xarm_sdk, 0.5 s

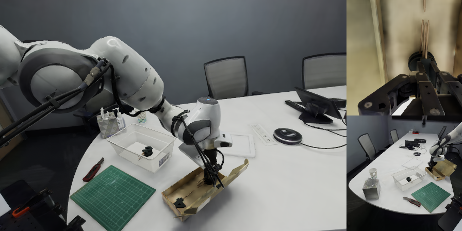R 645 -302 48, 0 1 -100, 37 93 1, 13. Camera 125 -531 631, 72 52 -46, 55 -83 -9
arm.set_servo_cartesian([644.9, -301.6, 48.0, 179.7, -0.3, 158.1])
arm.set_gripper_position(126)

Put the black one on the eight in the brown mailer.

arm.set_servo_cartesian([645.1, -303.8, 48.1, 180.0, -0.1, 158.0])
arm.set_gripper_position(0)
